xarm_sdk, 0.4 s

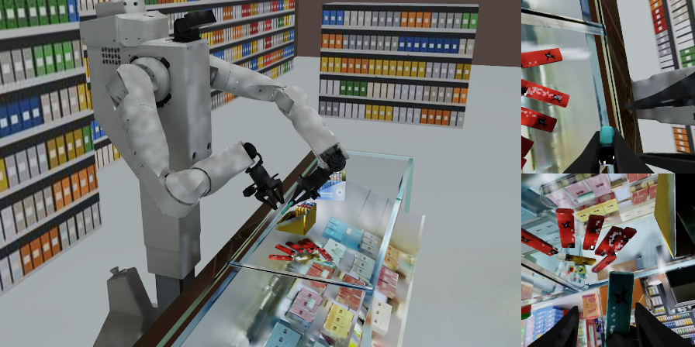R 432 -16 150, 60 -6 -80, 28 95 14, 45. L 483 -20 161, -61 -45 -65, -77 16 61, 10. Camera 962 -1655 891, -32 88 -34, 94 34 0
right.set_servo_cartesian([431.8, -15.9, 149.8, 170.2, 35.8, 158.0])
right.set_gripper_position(421)
left.set_servo_cartesian([483.1, -20.4, 161.1, 136.7, -26.4, -79.2])
left.set_gripper_position(93)

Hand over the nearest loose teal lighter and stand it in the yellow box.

right.set_servo_cartesian([438.8, -71.8, 132.8, 177.1, 23.6, 171.5])
right.set_gripper_position(426)
left.set_servo_cartesian([481.4, 18.6, 180.5, 146.4, -29.2, -70.6])
left.set_gripper_position(0)
